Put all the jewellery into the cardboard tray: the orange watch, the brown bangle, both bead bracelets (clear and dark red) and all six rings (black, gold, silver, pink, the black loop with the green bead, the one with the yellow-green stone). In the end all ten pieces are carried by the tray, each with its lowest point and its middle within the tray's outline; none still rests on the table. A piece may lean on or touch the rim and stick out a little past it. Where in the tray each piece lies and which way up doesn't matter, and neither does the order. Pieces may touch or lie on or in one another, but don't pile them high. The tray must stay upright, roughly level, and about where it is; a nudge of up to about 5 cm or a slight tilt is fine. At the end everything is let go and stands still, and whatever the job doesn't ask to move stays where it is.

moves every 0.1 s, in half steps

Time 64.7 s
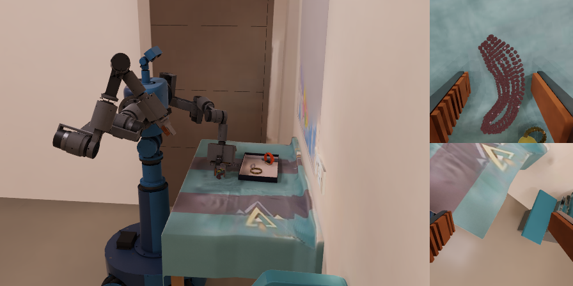C519 R464606581556582494540467414068 L509698688494597478405501531043

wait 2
L500502500
L500504498
L502504498
L500500500
hold
L500500500
L500498500
hold
L500500500500500500495
L500500500500500500495
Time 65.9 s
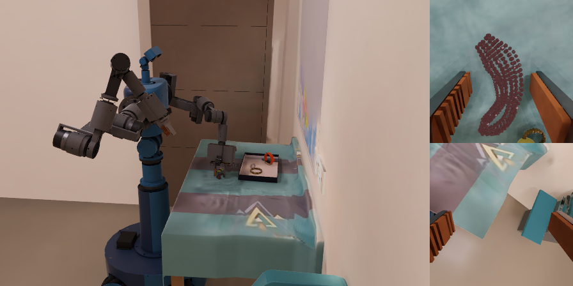C519 R464606581556582494540467414068 L509699688493597478405500532040

L500500500500500500493
L500500500500500500493
L500500500500500500493
L500500500500500500493
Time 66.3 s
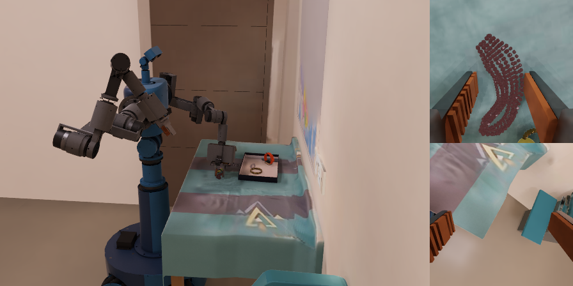C519 R464606581556582494540467414068 L509699688493597478405501532031

L500500500500500500493
L500500500500500500493
L500500500500500500495
L500500500500500500507
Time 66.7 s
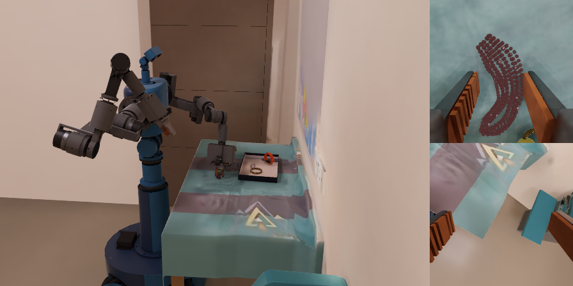C519 R464606581556582494540467414068 L509699688493597478405501532030

L502480500
L502460500
L523448510498496496500
L544446522495490492500
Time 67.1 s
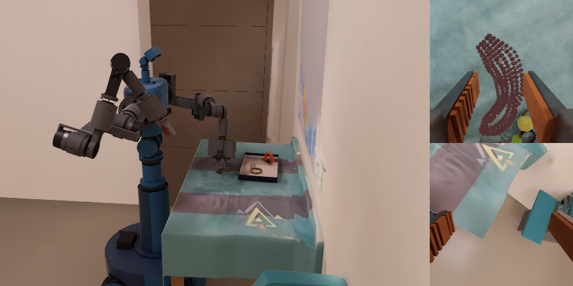C519 R464606581556582494540467414068 L511690689495597477405503530030

L561446530495488490500
L570444531495488488500
L572444533495488488500
L572444533495488490500
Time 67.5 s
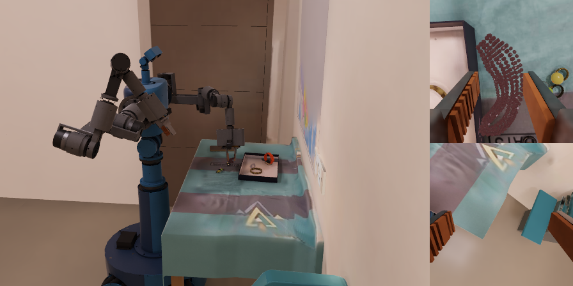C519 R464606581556582494540467414068 L526679696505596473403511521030

L572444533495488490500
L572444533495488490500
L540468520497492494500
L511492505
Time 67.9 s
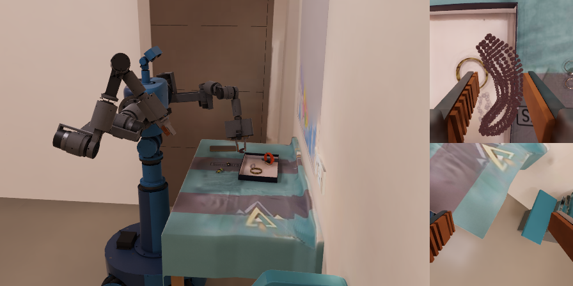C519 R464606581556582494540467414068 L537670701512595472402517514030

hold
hold
hold
L518510500496498498500
L565542509491492495500
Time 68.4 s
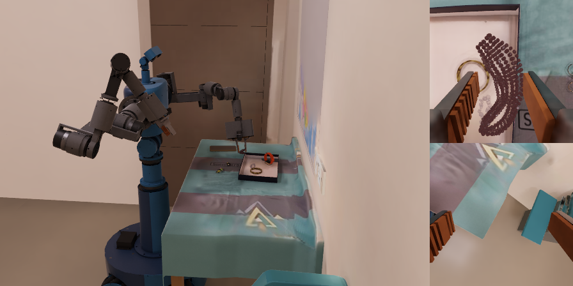C519 R464606581556582494540467414068 L540672701514594469403518513030

L610582529489486491500
L624610556493484487500
L608610569499486486500
L568580557501490492500
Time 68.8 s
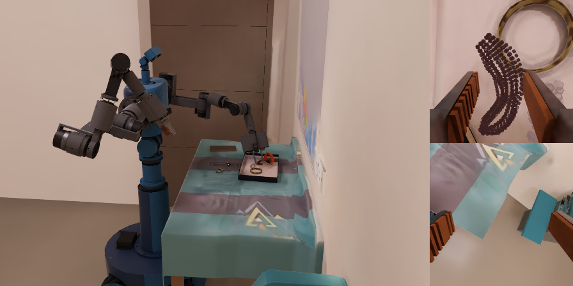C519 R464606581556582494540467414068 L563693713525591468404527502030

L525534526
L504506504
hold
hold
